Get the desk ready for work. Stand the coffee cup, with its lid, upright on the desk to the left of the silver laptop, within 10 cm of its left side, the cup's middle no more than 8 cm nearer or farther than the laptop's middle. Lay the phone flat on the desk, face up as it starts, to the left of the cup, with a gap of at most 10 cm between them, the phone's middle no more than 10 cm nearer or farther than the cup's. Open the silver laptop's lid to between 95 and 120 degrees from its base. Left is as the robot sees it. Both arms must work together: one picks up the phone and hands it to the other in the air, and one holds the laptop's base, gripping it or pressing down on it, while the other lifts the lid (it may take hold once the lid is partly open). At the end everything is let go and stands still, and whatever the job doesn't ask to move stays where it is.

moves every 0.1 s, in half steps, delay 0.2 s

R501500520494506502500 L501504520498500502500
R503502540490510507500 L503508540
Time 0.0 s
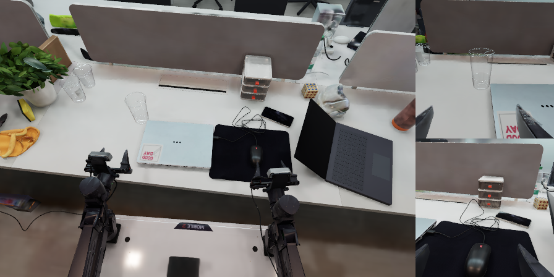C556 R563697352494497600600497506087 L419698364507502600600496493087

R505488550493514511500 L505500550500502504500
R507474550499516510500 L505486552506502504500
R505474550499516510500 L505486552508502503500
R505482550495516512500 L503486552510500503500
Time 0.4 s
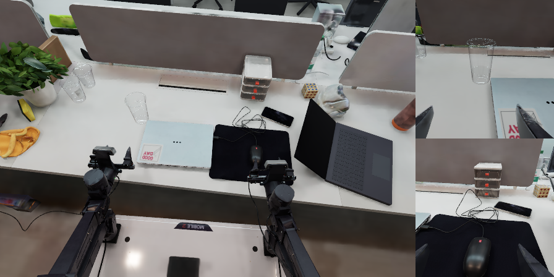C556 R563700361500508600600500500087 L420703373508510599600496493087

R505484552495514512500 L503492552510500503500
R505488552493514511500 L503494552510500503500
R507490570487520515500 L507504570510500503500
R510494588481526517500 L508514588510500503500
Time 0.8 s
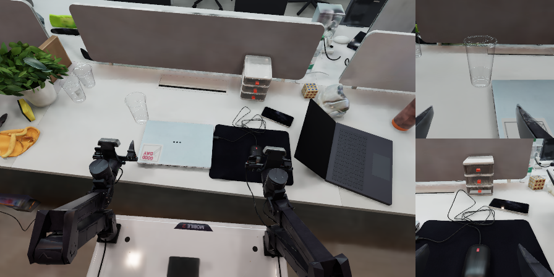C556 R563700371509517598599505490087 L421706382508511599600498492087

R518506593477528520500 L508520596512498503500
R524518589475528520500 L508522596514496501500
R534526584473528520500 L505520576512496501500
R539530582473530520500 L504516560510498501500
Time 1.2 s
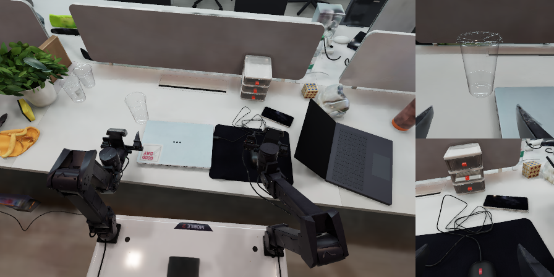C556 R564700387520530593596512475087 L422713398507509599600499493087

R547538577473530518500 L503510544508498499500
R553544573473528518500 L502508532
R557548568475526518500 L501502520
R557550568475524518500 L501500514
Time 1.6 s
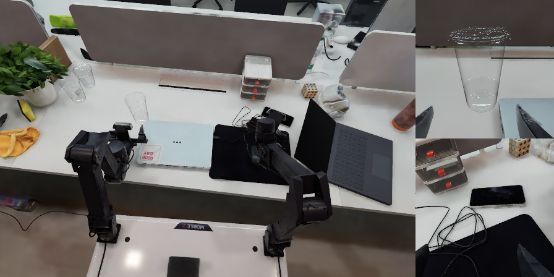C556 R573708405533551579587516453087 L423718410505506600600499495087

R557556568479520515500 L501498508
R560560564483516513500
R552552553487512509500 L500496500
R541542541492508507500 L500496500
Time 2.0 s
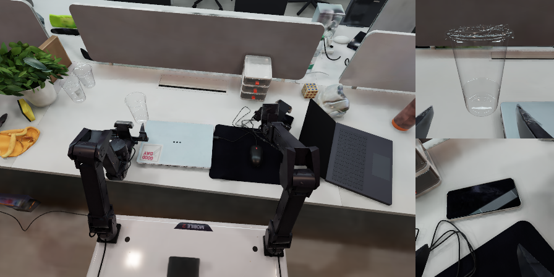C556 R585719420539565566578516439087 L423719412505505600600500495087

R528526530496506504500 L500496500
R522518525496504504500
R515510517
R513506509
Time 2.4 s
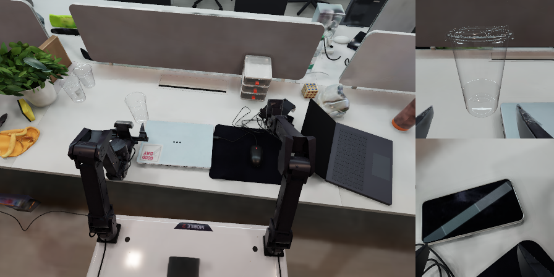C556 R591726426539569561575515435087 L423718412505505600600500495087

R506500504
R502496504
R500494504
R502494502
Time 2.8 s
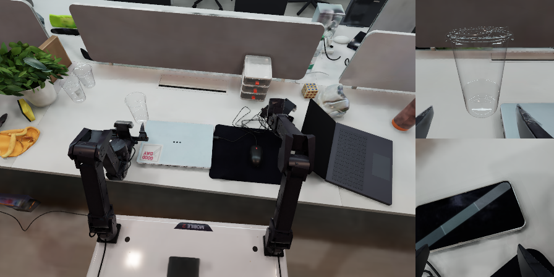C556 R592728427539570560574515434087 L423718412505504600600500495087

R502494500
R500494500
R502496500
R500494500
R500494502
R500496502
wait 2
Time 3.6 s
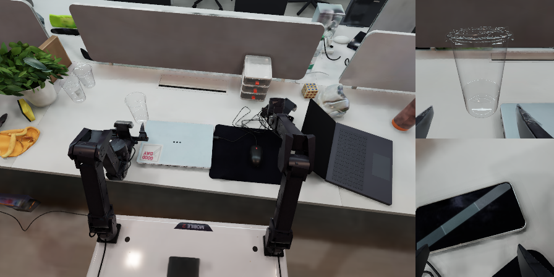C556 R593728428539570560574515434087 L423718412505504600600500495087

hold
R504514504 L504502524
R509530509 L507504548
R509538511 L510510557
R507538508 L510516557
R503534508 L505514552
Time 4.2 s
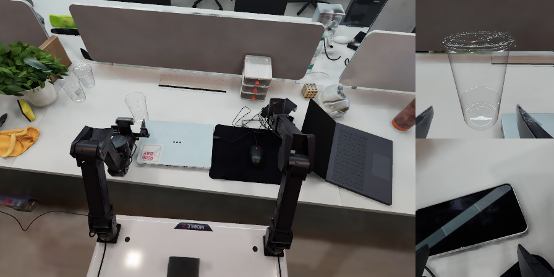C556 R594731429539570560574515434087 L424718420505503600600499495087

R503538508 L503510548
R502530502 L502508528
R502518500 L502508524
R502508500 L502506526
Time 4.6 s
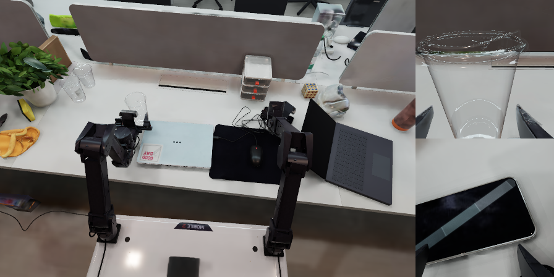C556 R594736430539569560574515434087 L425719428505503600600499495087

R500508500 L502504528
R500508498 L501506516
R500510498 L501506514
R500508500 L499504516
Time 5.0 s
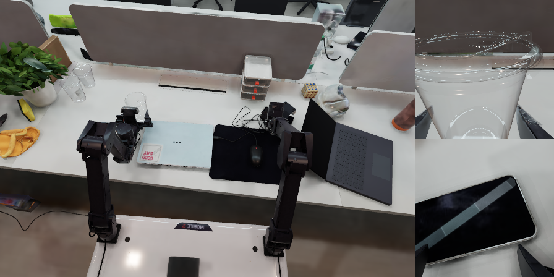C556 R594736430539569561574516434087 L425719432505503600600500495087

R500506500 L501504516
R498506498 L501504516
R498506498 L499504516
R498506498 L499504516
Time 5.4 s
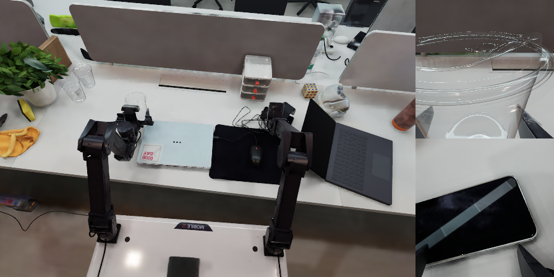C556 R595736430539569561574516435087 L426719435505504600600500495087

R500506498 L501506510
R500504498 L500504504
R498504498
R498504498
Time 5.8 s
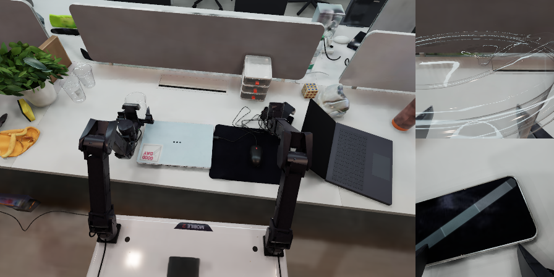C556 R595736430540569561574515434087 L426720437505504600600500495087

R500504498
R500504498
R500504498
R500504498
R500504498
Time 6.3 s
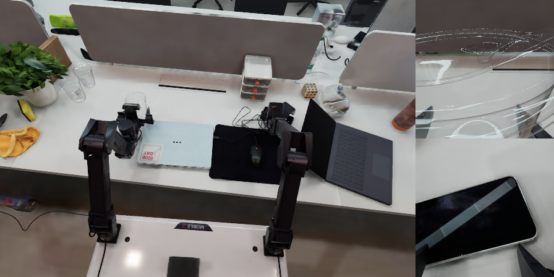C556 R595736430540569561574515434087 L426720437505505600600500495087

hold
R504504504 L500498500502500502493
R507504510 L500500500502500502493
R517504515502502500500 L500498500502500500486
R525504518504504498500 L500500500500500500486
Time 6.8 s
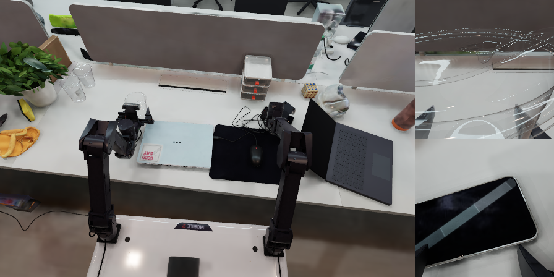C556 R595736431540569561574515434087 L426720437505505600600500495082

R532504522504506498500 L500500500500500500486
R534504524504508496500 L500500500500500500493
R532506526504508496500 L500500500500500500493
R530506526504508496500 L500500500500500500493
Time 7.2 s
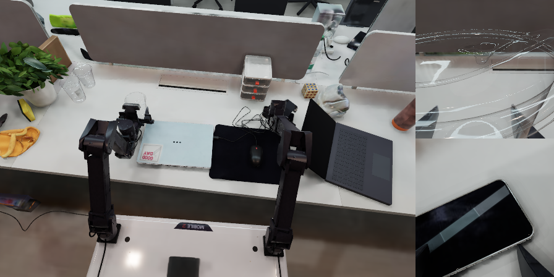C556 R600736436544566561572515432087 L426720437505504600600500495076

R528504526504508496500
R500500500500500500500
R500500500500500500500
hold
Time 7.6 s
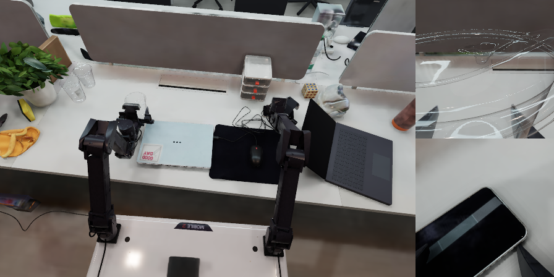C556 R603736440547562562570515431087 L426720437505504600600500495076

hold
hold
hold
R498500506502502500500 L498480500
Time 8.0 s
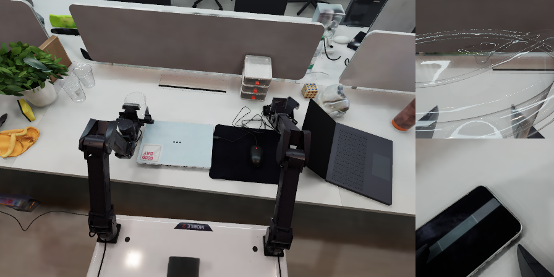C556 R603736440547563561570515431087 L426720437505504600600500495076

R499500514504502498500 L496460500
R503498520 L492448495
R508498524504498498500 L489442489
R509500521504498498500 L480462463504496500490
R511500521 L472480444504494500490
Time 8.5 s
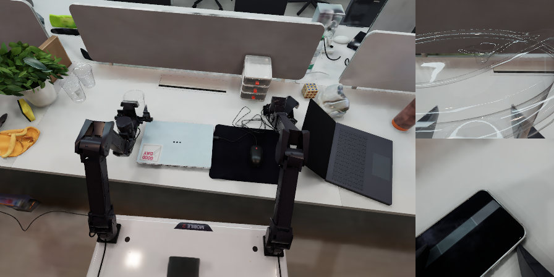C556 R604736443549561562570514430087 L424714436505506600600500495076

R509500515504498500500 L477484457506496500490
R507500514504498500500 L475476458508494499490
R509500517504498498500 L470474446510494499490
R507500516 L475476458510496499490
